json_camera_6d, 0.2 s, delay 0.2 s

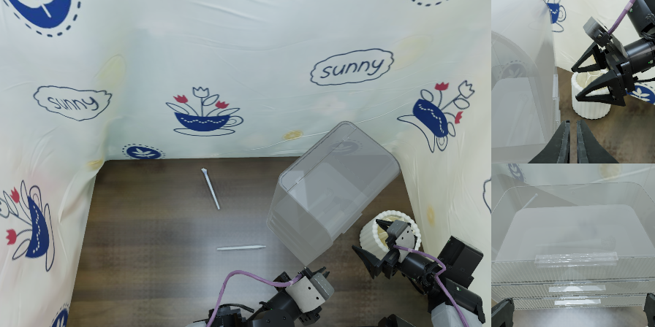R 302 178 765, -63 -43 64, 73 -60 32, 90. L 157 227 644, 77 -44 45, 61 72 -34, 5. Camera 938, 2 -45 -89
{"right": {"position": [0.302, 0.178, 0.765], "rotation": [-0.247, -0.678, -0.693, 0.733, -0.598, 0.324], "gripper": 0.090}, "left": {"position": [0.157, 0.227, 0.644], "rotation": [0.173, -0.541, -0.823, 0.610, 0.715, -0.342], "gripper": 0.005}}

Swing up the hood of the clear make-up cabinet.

{"right": {"position": [0.294, 0.172, 0.772], "rotation": [-0.224, -0.660, -0.717, 0.735, -0.598, 0.320], "gripper": 0.090}, "left": {"position": [0.157, 0.227, 0.644], "rotation": [0.170, -0.541, -0.823, 0.610, 0.714, -0.343], "gripper": 0.005}}
